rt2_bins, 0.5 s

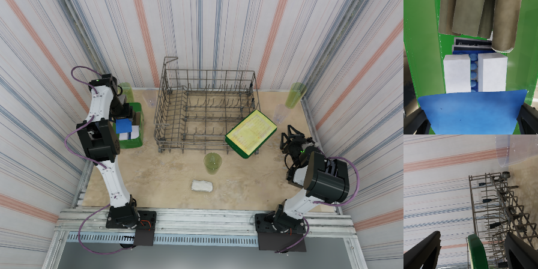R 369 -358 154, 98 18 -3, -6 14 -99, 56. L 423 398 137, 8 1 -100, 16 -99 0, 72. Camera -165 10 952, 54 1 -84, 2 -100 0

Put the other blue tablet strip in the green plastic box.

0 127 128 128 128 128 128 101 128 128 128 128 128 128 66
